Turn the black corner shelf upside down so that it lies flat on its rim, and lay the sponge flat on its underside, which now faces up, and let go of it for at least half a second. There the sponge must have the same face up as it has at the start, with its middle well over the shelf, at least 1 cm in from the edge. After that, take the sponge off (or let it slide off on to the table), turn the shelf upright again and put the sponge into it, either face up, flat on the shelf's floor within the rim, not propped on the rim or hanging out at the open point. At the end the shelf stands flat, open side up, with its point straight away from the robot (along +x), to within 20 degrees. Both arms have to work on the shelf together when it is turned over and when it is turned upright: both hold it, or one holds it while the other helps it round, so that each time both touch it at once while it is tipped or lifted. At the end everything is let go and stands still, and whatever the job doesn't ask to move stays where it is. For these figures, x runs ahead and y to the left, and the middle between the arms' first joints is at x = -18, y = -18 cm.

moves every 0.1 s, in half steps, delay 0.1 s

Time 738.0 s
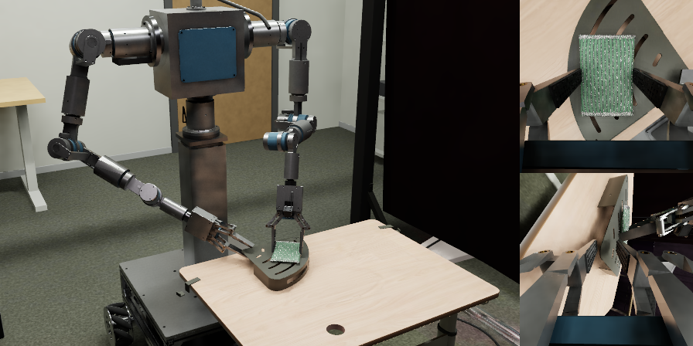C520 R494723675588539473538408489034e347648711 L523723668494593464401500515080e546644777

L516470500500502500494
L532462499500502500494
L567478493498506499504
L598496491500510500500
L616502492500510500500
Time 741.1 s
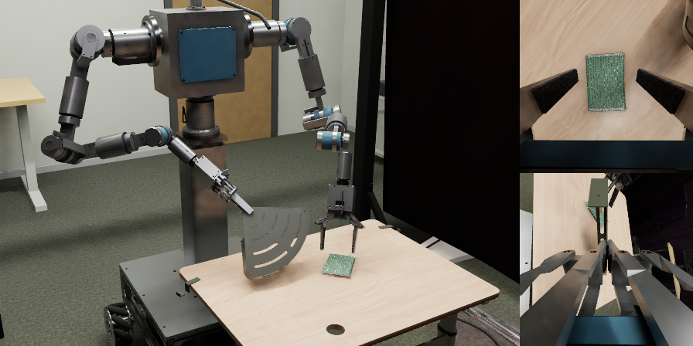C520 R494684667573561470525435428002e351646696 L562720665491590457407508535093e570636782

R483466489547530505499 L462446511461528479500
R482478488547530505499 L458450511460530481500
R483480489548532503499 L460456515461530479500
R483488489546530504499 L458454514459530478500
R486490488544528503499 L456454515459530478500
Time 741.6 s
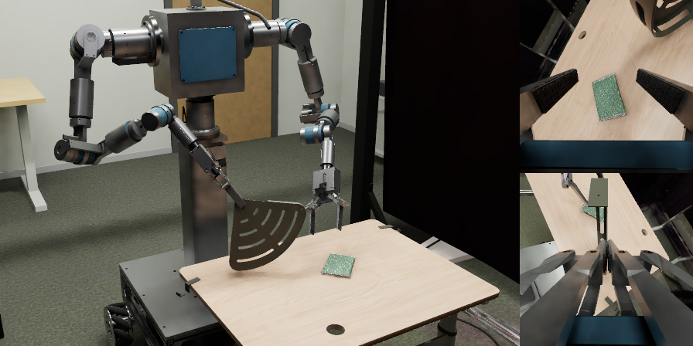C520 R488677664563575481500475403002e365647697 L551704667492569429424542550093e570640808

R487492491539526503499 L456454515459528478500
R490492493532522504499 L458452511459528480500
R492494494524516502499 L457452513461530479500
R496494495518510501499 L458450511461530479500
R498496499509506500499 L458452511459530480500
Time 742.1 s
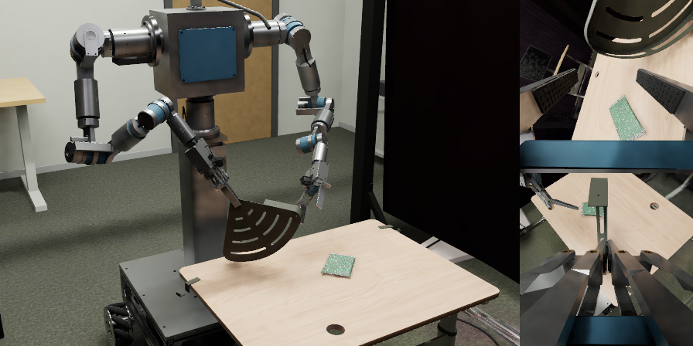C520 R485676662558581493479506402002e375646696 L539690670479540411451574545093e568638826

L458452511459530478500
L458450511461528479500
L460456511465526481500
L467460507469524486500
L474468506473520488500
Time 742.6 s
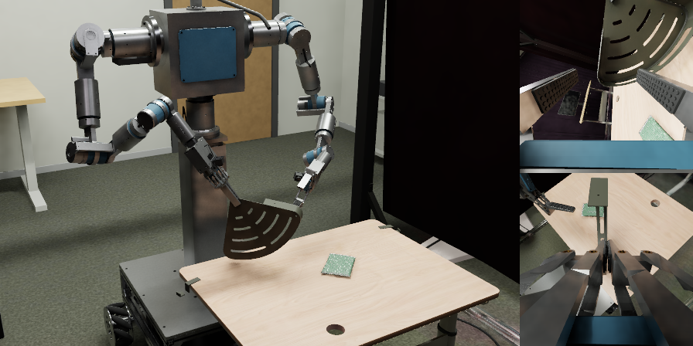C520 R485675662558581493478508403002e376646696 L528679673462515409475593526093e568637828

L479474505479514489500
L485482503486510492500
L493490501493506496500
hold
hold
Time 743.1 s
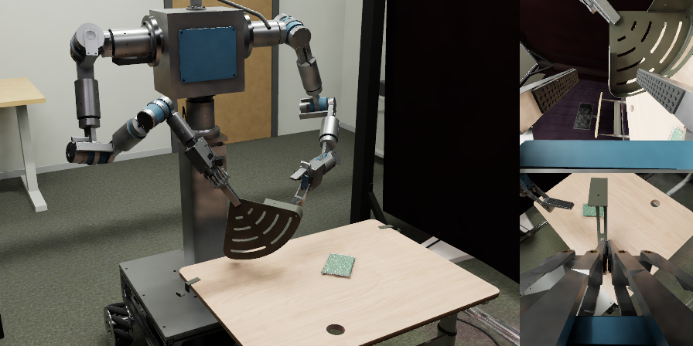C520 R485675662558581493478508403002e376646696 L524673674451503413486598512093e570638824

hold
hold
L490506481499500502460
L481514463499502502460
L475510450499502502460
L471506444500500500476
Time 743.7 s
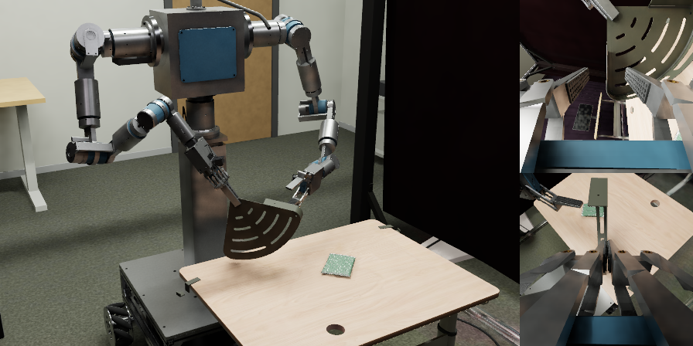C520 R485675662558581493478508403002e376646696 L521675669451503413485598511054e568640819

L474500452500500500493
L480498462
L490500481
L497500496
hold
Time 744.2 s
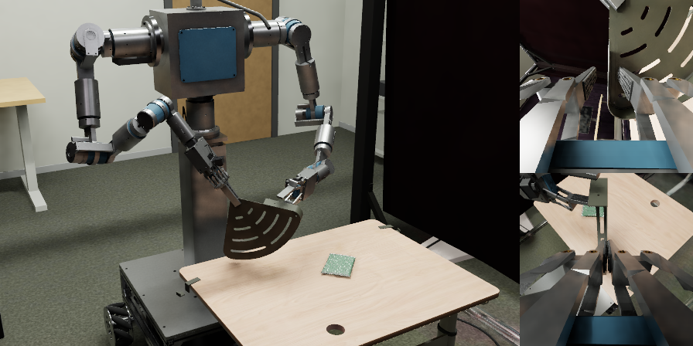C520 R485675662558581493478508403002e376646696 L516675659450502413485598511038e565642810

hold
hold
L500500500500500500463
L500500500500500500463
L500498500500500500477
